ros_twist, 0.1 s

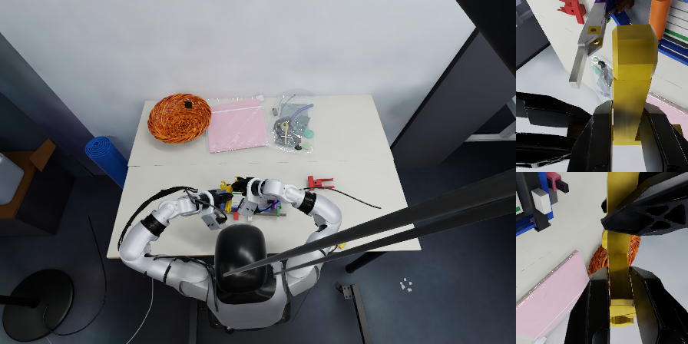R 298 35 238, 39 68 -62, -2 68 74, 13. L 273 59 216, 41 -65 -64, 14 74 -66, 14. Camera -104 -33 1046, 49 -1 -87, -5 -100 -2

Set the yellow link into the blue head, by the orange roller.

right_twist: {linear: {x: 0.000, y: 0.000, z: 0.000}, angular: {x: 0.00, y: 0.00, z: 0.00}}
right_gripper: {position: 0.000}
left_twist: {linear: {x: 0.005, y: 0.004, z: -0.001}, angular: {x: 0.02, y: 0.00, z: 0.02}}
left_gripper: {position: 0.000}
